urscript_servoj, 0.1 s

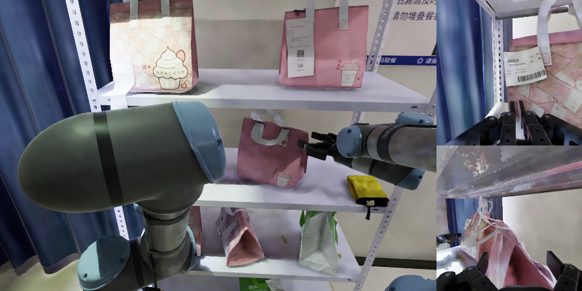R joints -70 -75 -125 -160 -123 180, 452 -154 592, 61 80 0, 80 -61 -1, 88. L joints -57 -67 -147 -146 -76 180, 458 390 493, 95 32 0, 32 -95 0, 9. Camera -349 10 966, 87 14 -47, 16 -99 0
servoj([-1.2207, -1.3156, -2.1852, -2.7853, -2.1436, 3.1391]) # right
rq_move(0) # right
servoj([-0.9919, -1.1608, -2.5685, -2.5528, -1.3254, 3.1337]) # left
rq_move(228) # left

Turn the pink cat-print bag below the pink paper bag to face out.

servoj([-1.1828, -1.3555, -2.1535, -2.7770, -2.1153, 3.1392]) # right
servoj([-0.8109, -1.1039, -2.5951, -2.5903, -1.0244, 3.1388]) # left
rq_move(229) # left
